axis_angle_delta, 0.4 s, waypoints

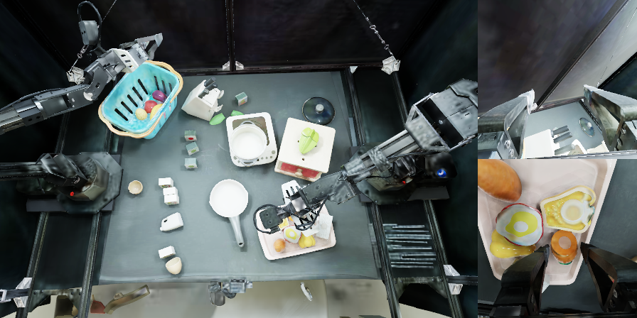R -122 -179 29, 0 0 -100, 94 33 0, 40. L 292 203 314, 79 -61 -5, -46 -65 60, 68. Camera -267 -13 872, 36 0 -93, -3 -100 -1

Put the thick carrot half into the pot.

right position: -0.1 0.0 0.1; rotation: -0.92 -0.38 0.01 0.2; gripper: 0.0
left position: 0.0 0.0 0.0
